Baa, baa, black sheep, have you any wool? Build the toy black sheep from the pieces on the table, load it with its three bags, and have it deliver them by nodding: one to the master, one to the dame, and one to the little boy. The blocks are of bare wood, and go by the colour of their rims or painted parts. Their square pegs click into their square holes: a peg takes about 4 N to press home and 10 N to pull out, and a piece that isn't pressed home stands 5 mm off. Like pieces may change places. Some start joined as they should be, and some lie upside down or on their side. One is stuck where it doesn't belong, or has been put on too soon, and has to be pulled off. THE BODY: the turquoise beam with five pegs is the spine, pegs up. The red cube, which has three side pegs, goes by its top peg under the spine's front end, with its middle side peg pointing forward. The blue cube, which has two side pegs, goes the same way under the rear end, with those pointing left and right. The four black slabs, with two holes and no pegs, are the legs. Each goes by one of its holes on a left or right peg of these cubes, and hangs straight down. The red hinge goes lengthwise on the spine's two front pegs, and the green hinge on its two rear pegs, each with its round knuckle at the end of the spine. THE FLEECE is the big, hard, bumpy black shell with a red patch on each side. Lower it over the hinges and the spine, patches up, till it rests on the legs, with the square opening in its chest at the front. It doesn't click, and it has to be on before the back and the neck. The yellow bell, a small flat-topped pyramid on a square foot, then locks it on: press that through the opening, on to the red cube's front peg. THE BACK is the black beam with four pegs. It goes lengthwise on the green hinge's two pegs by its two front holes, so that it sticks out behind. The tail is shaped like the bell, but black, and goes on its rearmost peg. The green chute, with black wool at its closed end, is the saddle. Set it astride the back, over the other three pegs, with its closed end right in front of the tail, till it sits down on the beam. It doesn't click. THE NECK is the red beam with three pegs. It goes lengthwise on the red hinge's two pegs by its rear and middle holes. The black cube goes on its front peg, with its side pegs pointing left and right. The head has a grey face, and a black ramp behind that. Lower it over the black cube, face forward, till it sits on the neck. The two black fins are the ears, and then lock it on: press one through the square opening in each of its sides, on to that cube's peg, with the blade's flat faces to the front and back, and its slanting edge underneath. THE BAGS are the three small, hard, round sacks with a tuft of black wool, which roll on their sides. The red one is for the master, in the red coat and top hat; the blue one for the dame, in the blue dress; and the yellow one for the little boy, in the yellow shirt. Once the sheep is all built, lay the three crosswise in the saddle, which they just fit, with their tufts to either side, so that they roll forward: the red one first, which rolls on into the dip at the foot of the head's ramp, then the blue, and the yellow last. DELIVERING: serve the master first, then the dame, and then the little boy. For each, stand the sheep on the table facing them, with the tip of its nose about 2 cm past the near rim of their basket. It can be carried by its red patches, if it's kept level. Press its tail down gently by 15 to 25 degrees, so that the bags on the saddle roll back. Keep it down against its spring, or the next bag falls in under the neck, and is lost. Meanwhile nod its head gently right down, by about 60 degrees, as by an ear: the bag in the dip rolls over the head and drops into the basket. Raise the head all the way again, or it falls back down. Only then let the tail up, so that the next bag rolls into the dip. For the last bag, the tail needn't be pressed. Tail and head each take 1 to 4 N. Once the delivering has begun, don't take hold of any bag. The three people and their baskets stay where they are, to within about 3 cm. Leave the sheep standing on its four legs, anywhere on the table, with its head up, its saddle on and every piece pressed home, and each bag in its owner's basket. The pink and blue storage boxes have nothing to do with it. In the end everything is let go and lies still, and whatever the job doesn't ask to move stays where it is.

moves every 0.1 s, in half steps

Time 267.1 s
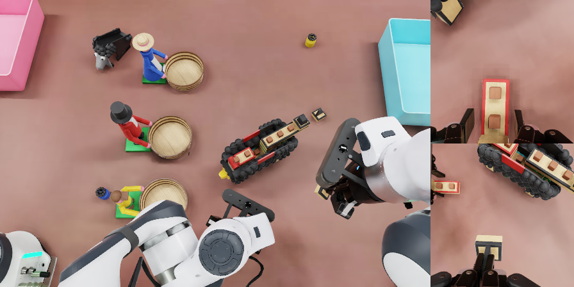C569 R557667286485598511548498588006e635582183 L509720271512597521588500452045e423582219

L506508506504500498460
L502502501501500498460
L499496497500500500460
L498494496498500499469
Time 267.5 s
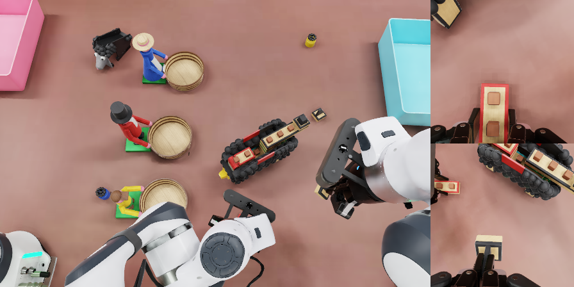C569 R557667286485598511548498588006e635582183 L510721272512597522588500452031e424584218

L498494496498500499469
L498494496498500499469
L498494496
L497494498
L497494498
L497494498
L497494498
L497494498
L497494498
L497494498
L495486497
L494478498
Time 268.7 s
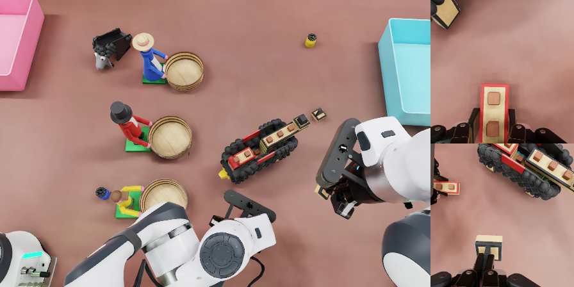C569 R557667286485598511548498588006e635582183 L510720272513597522588499452031e423583219

L494456498499502502490
L493436500501504503490
L488402504502514504490
L484376506501522506490
